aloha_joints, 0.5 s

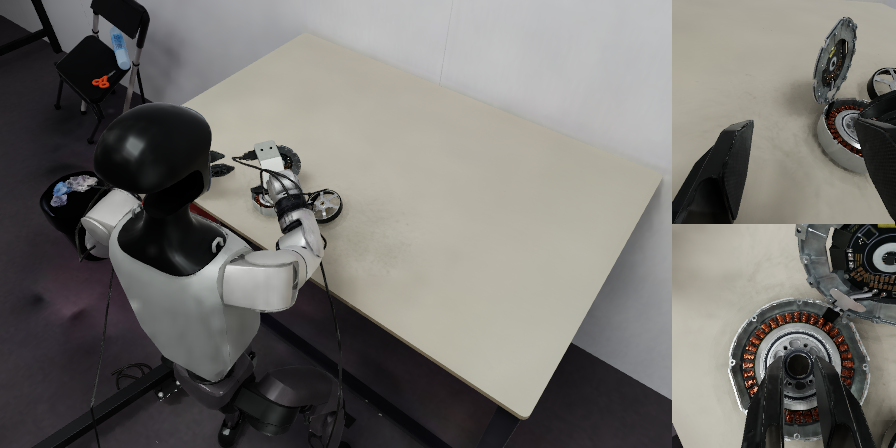R joints -58 4 33 30 28 59 3, 359 108 39, 45 53 -72, 77 -64 0, 19. L joints -10 37 17 6 -28 29 -48, 347 223 92, 80 -54 -26, -52 -84 16, 61. Camera -327 -442 877, 59 33 -74, 48 -88 -1
[-0.182, 0.652, 0.294, 0.110, -0.482, 0.501, -0.839, 0.74, -1.009, 0.074, 0.582, 0.523, 0.489, 1.031, 0.057, 0.24]

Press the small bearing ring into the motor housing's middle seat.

[-0.182, 0.652, 0.294, 0.110, -0.482, 0.501, -0.839, 0.73, -1.009, 0.077, 0.582, 0.524, 0.489, 1.031, 0.057, 0.42]
